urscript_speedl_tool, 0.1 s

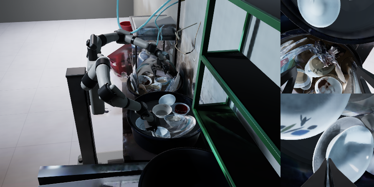R 98 1171 1263, 24 96 15, 96 -26 13, 3. L 158 1004 1738, 2 100 -9, -91 -1 -40, 89. Camera 1352, 0 56 83, 100 0 0

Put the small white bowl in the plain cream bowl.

speedl(in_tool([0.001, -0.003, 0.004, 0.02, 0.03, 0.06]), a=5) # right
rq_move(210) # right
speedl(in_tool([0.000, 0.000, 0.000, 0.00, 0.00, 0.00]), a=5) # left
rq_move(0) # left
